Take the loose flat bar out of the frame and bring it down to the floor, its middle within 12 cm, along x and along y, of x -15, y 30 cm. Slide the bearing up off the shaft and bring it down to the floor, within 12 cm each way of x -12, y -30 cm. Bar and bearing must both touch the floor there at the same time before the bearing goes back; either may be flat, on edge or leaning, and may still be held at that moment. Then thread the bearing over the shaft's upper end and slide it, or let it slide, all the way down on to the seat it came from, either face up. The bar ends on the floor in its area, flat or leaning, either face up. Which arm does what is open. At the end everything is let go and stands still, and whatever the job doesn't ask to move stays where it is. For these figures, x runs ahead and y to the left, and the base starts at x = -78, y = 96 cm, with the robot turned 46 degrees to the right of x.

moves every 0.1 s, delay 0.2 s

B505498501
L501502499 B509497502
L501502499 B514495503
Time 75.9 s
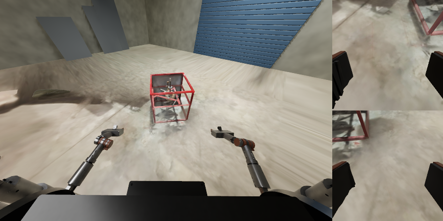C544 R619693379502566575600499498072e620650246 L384692383498566575600502501072e381649251 E500545

B517494503
B519493504
B519492504
B519492504
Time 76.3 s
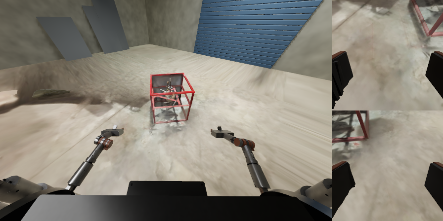C545 R618696378501566575600499499072e620652246 L383694381497566575600502502072e381652248 E500545

B519492504
B519492504
B518492504
B518492504
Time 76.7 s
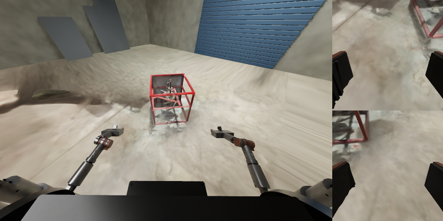C544 R622694377501566575600499499072e623650244 L387692381497566575600502502072e385650248 E500545

B518493505
B519493505
B519493504
B519492504
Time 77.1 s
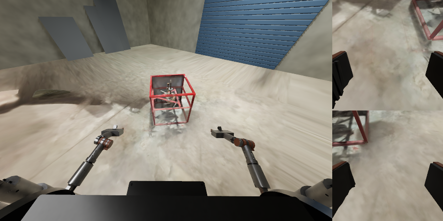C545 R618694378501566575600499499072e621650245 L383693380497566575600502502072e382650248 E500545

B519492504
B519492504
B519492505
B518493505
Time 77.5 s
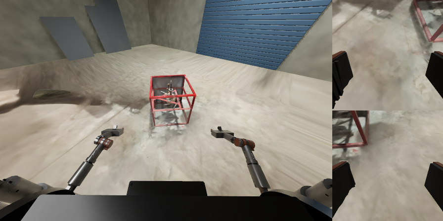C545 R617697379502566575600499498072e618653246 L382695383497566575600502501072e379653250 E500545

B518493504
B518493504
B518492504
B519492504
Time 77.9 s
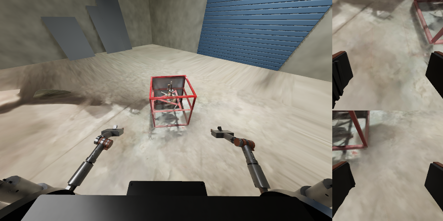C544 R618694379502566575600499499072e619651246 L383693383497566575600502501072e381650251 E500545

B519492505
B519492505
B519492504
B519492504
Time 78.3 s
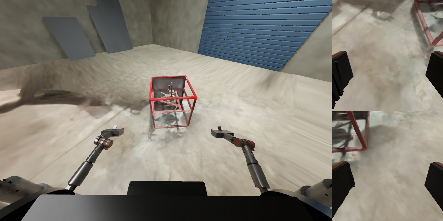C544 R618694376501566575600499499072e620650243 L383692379497566575600502502072e381650246 E500545

B518492504
B518493504
B518493505
B518493505
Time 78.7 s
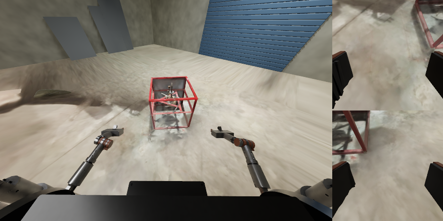C545 R620695378501566575600499499072e623651245 L385694379497566575600502502072e384651247 E500545

B519492505
B519492504
B519492504
B519492504
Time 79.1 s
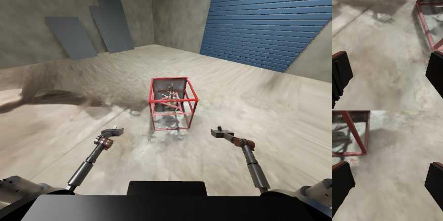C545 R620692382502566575600499499072e621649249 L385691385497566575600502501072e382648253 E500545

B519492504
B519492504
B518493504
B518493505
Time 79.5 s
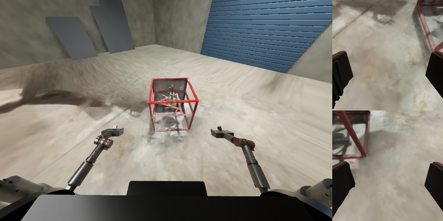C545 R623698375501566575600499499072e625654242 L388696378497566575600502502072e386654246 E500545

B518493505
B518492505
B519492504
B519492504
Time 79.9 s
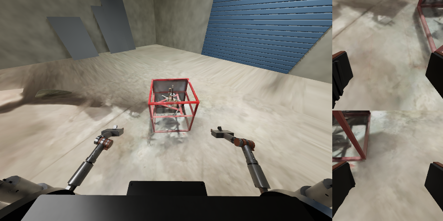C545 R621693378501566575600499499072e623649246 L385692381497566575600502502072e384649248 E500545

B519492504
B519492504
B518492504
B518492504
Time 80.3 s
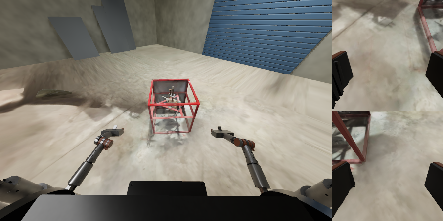C544 R622693380501566575600499499072e624650247 L387692382497566575600502502072e385649250 E500545

B518493505
B519493505
B519493504
B519492504
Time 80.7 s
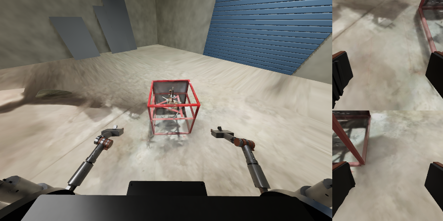C545 R619695372502566575600499498072e619651239 L384693377498566575600502501072e381650245 E500545

B519492504
B518492504
B518492505
B518492505
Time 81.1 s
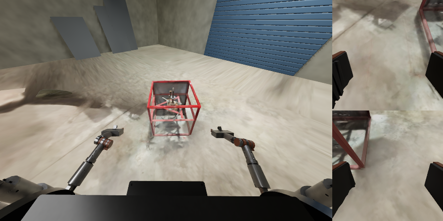C544 R619693380501566575600499499072e621649247 L384691382497566575600502502072e382648249 E500545

B518492504
B519493504
B519493504
B519493505
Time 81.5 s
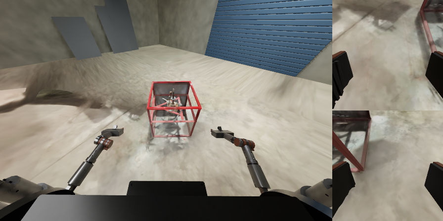C544 R622692378502566575600499499072e623649245 L387691382497566575600502501072e384648249 E500545

B519492505
B518492504
B518492504
B518492504
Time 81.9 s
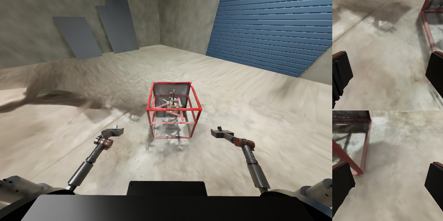C544 R622693381501566575600499500072e624650248 L386692382497566575600502503072e385649250 E500545

B518492504
B519492505
B519492505
B519492504
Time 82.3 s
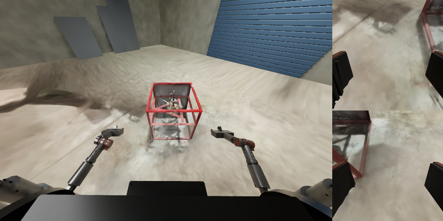C544 R617692379501566575600499500072e620648247 L382691380496566575600502503072e382648248 E500545

B519493504
B518493504
B518493504
B518492505
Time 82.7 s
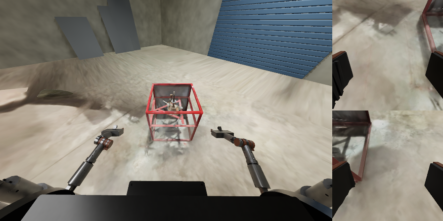C544 R624695376501566575600499499072e626651243 L389693379497566575600502502072e387651247 E500545

B518492505
B519492504
B519492504
B519492504
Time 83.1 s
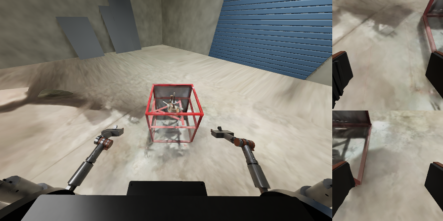C545 R615695377502566575600499499072e616651244 L380694381497566575600502501072e377651248 E500545

B518492505
B518492505
B518493504
B518493504
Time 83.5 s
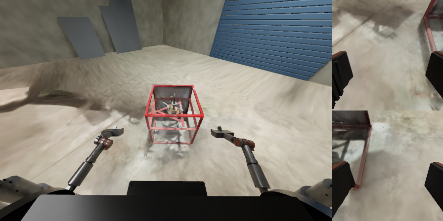C545 R619691379501566575600499499072e621647246 L384690383497566575600502502072e382647250 E500545

B519493504
B519492504
B519492504
B518492505
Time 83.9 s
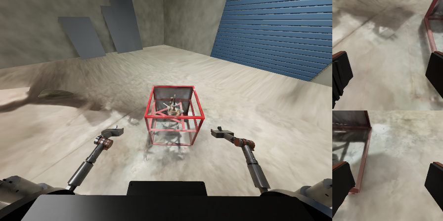C545 R622695382501566575600499499072e624651249 L387693385497566575600502502072e385650252 E500545

B518492505
B518492504
B518492504
B519492504
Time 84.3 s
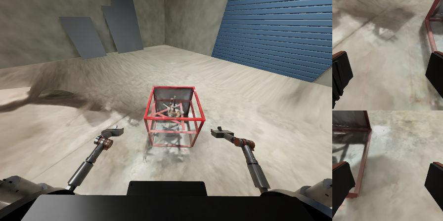C545 R615693379501566575600499499072e616649246 L380691382497566575600502502072e378649250 E500545

B519492504
B519492505
B519492505
B518493504
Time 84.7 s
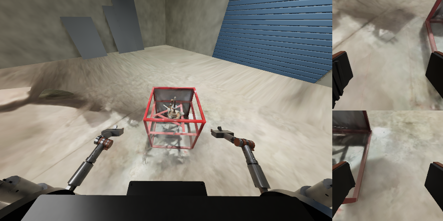C545 R620697375501566575600499500072e623653242 L385696375496566575600502503072e384653243 E500545

B518493504
B518493504
B518492504
B518492505
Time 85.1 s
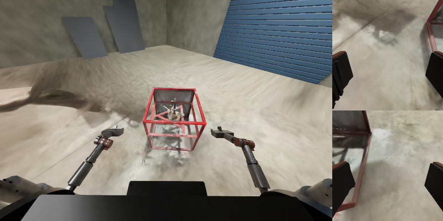C545 R616697379501566575600499499072e618653247 L381695383497566575600502502072e379653250 E500545

B518492505
B519492504
B519492504
B519492504
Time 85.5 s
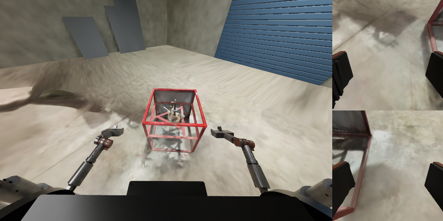C544 R617695380501566575600499499072e618651247 L381693383497566575600502502072e379650250 E500545

B519492504
B518492505
B518492505
B518492505
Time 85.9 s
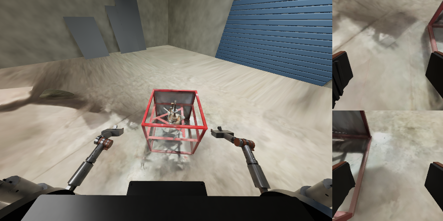C545 R621692378501566575600499499072e624648245 L386690379497566575600502502072e385648247 E500545

B518493504
B518493504
B518493504
B518492504
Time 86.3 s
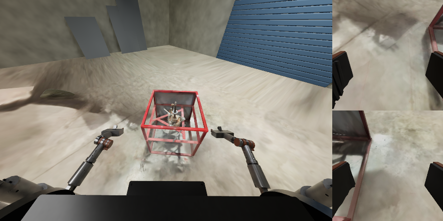C544 R618696383501566575600499499072e620652250 L383695385497566575600502502072e381652252 E500545

B518492504
B519492504
B519492504
B519492505
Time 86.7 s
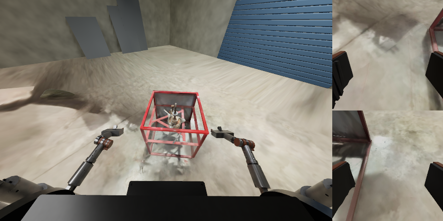C545 R620692378501566575600499499072e621648245 L385690382497566575600502502072e383647249 E500545

B514494504
B509496502
B504497501
hold
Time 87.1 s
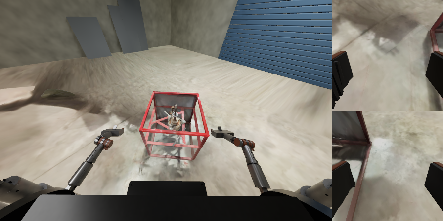C545 R623696375501566575600499499072e625652242 L388694379497566575600502502072e386651246 E500545

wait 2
R499489499498497500500
R497478499497494499500
R496462500496491498500
R495452498494488498500
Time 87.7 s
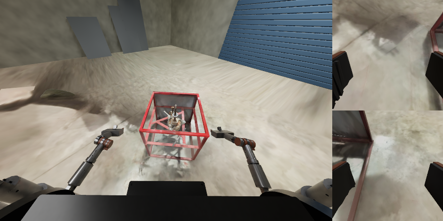C545 R620696375499568573600500502072e625653245 L386696379497566575600502502072e384653247 E500545

R495440500493485497500
R494434499492483497500
R491431500493481497500
R489432500493480497500
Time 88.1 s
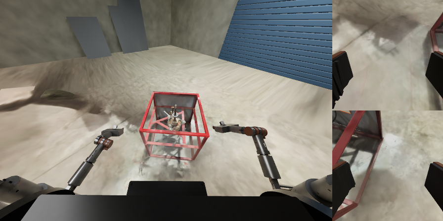C545 R617675373487576563598499522072e639648257 L386696379497566575600502502072e384653247 E500545

R482440500494479496476
R476448499495477496476
R470463498497475496492
R466475498498475496500
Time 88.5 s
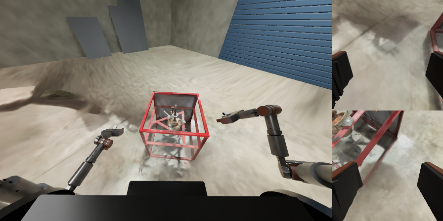C545 R610649372473584548586498551054e652636279 L386696379497566575600502502072e384653247 E500545

R463487496499476497500
R461493496500475497500
R462498495500475497500
R462497496500475497500
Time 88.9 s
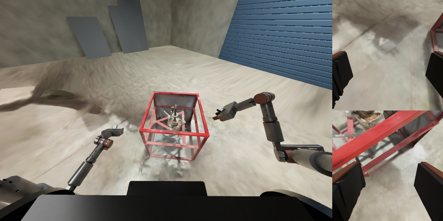C545 R596641370463587533561496579050e650627294 L386696379497566575600502502072e384653247 E500545

R463498495500475497500
R463497496500475497500
R463498496500476497500
R463497496500476498500
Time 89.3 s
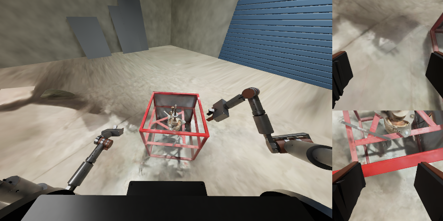C545 R578641367458589515521494598050e642621305 L386696379497566575600502502072e384653247 E500545

R464497495500475497500
R464497495500475497500
R463497495500475497500
R462498495500475497500
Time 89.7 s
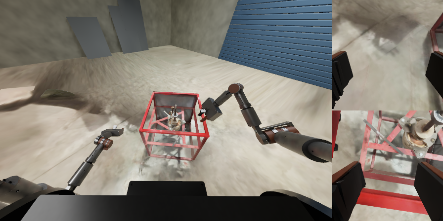C545 R565641365458591500488494599050e633616313 L386696379497566575600502502072e384653247 E500545

R461497495500475497500
R461497495500475497500
R460498495500475497500
R459499495499475497500
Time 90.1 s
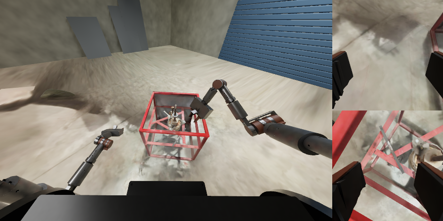C545 R547640363467593483448497585050e615607322 L385696379497566575600502502072e384653247 E500545

R461517495499478497500
R464536495500481498500
R480553495500489498500
R493560497500497499500
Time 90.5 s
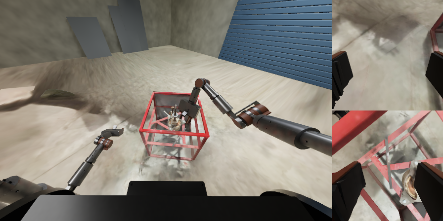C545 R531649361478594473422500562050e599601325 L385696379497566575600502502072e384653246 E500545

R498559496
R500554495
R500544494
R500536493
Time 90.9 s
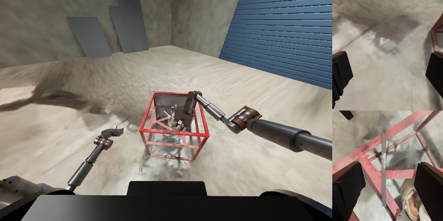C545 R529672361479594474420499560050e594607321 L385696379497566575600502502072e384653247 E500545

R499525494
R500518494
R500509497
R500502499
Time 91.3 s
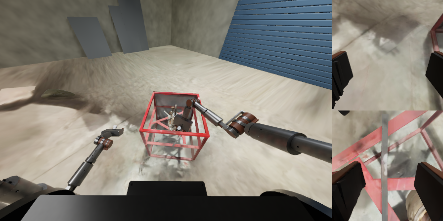C545 R529683359479594473420500561050e593611318 L385696379497566575600502502072e384653247 E500545

hold
hold
hold
R500507497500500500486
R500514495500500500486
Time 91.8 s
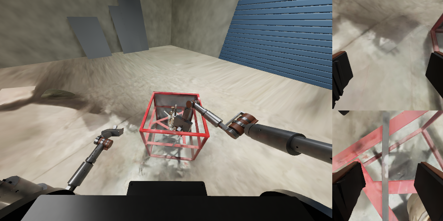C545 R529684358479594473420500561050e593612318 L385696379497566575600502502072e384653247 E500545

R501519493499500500495
R501521493
R500519496
R500516498
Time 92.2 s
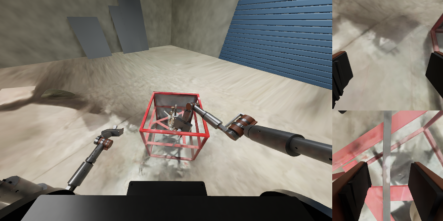C545 R529690357479594473420500560038e592614316 L385696379497566575600502502072e384653247 E500545

R500515498
R500516499
R500514499
R500511499
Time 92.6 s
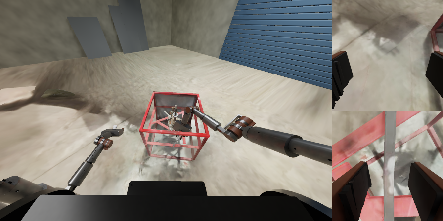C545 R530699356480594473420500560038e590615315 L385696379497566575600502502072e384653247 E500545

R500505499500500500462
R500501500500500500462
R500500501500500500483
R500500500500500500490
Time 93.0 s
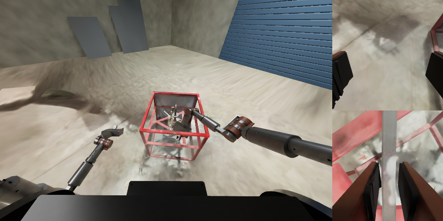C545 R530701355480594472420500560015e589615315 L385696379497566575600502502072e384653247 E500545

R500500500500500500490
R500500500500500500490
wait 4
R500489500
R499478500
R500473505501506500490
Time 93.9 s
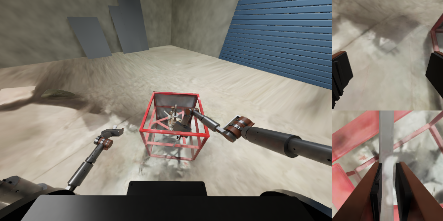C545 R529700355480594472420501560012e590615315 L385696379497566575600502502072e384653247 E500545

R502472509500512500490
R502478512500519500490
R502483516501523500490
R503486516500524500490
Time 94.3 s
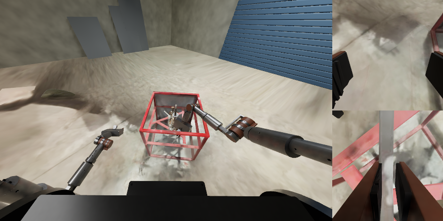C545 R529689357476594475429501570012e594616315 L385696379497566575600502502072e384653247 E500545

R503487516500524501490
R503487516500524501490
R503486515500525500490
R503475514500522500490
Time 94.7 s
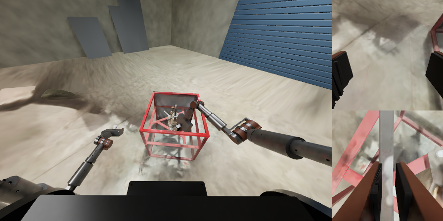C545 R529683364468594485459500591012e599619314 L385696379497566575600502502072e384653247 E500545

R502464514500520500490
R501449509501511500490
R500439503
R496437493501501500490
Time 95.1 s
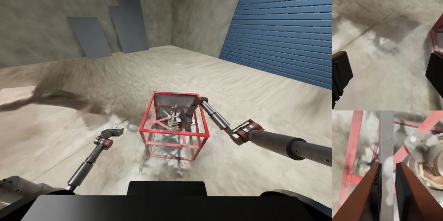C545 R530667369466594496490501600012e601619314 L385696379497566575600502502072e384653247 E500545

R493440483
R487458465501502500490
R482474450501504501490
R480491441500504501490
